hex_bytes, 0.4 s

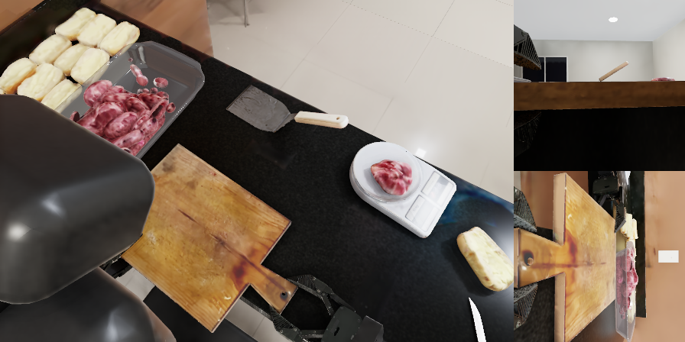R 44 749 131, -79 27 56, 58 -1 82, 63. L -244 744 245, 69 -1 72, 1 100 1, 51. Camera 763, 0 88 48, 100 0 0

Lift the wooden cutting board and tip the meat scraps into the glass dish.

80282C80C80281081BC587FA7F67DC80080080071E
